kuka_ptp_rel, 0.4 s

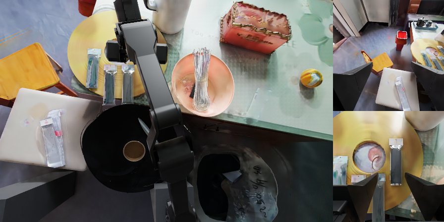R joints 16 138 127 -58 6 15, 538 -173 79, 38 0 -93, 0 -100 0, 61. L joints 1 69 74 -44 -1 1, 351 314 287, 78 2 -63, 1 -100 -2, 86. Camera 230 -192 602, 20 -14 -97, -3 -99 14

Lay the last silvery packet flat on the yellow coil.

R: PTP_REL {A1 7.43, A2 -10.76, A3 -4.34, A4 -7.08, A5 2.69, A6 6.75}
R: GRIP(81.1)
